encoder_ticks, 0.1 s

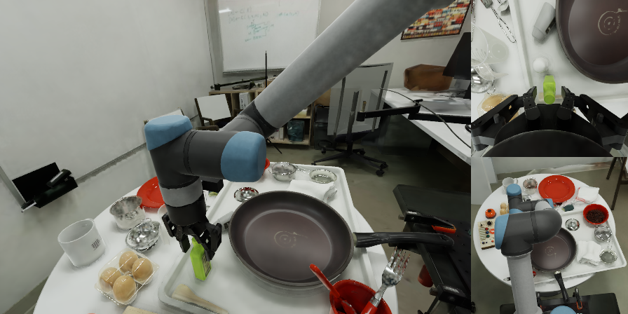R joints -181 -51 93 -131 -90 94, 660 125 90, 0 0 -100, -100 8 0, 56. Camera 443 386 473, 33 -83 -44, -94 -33 -8
-8,1464,3103,554,1023,3115,56

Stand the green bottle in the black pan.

-9,1476,3108,538,1023,3113,56
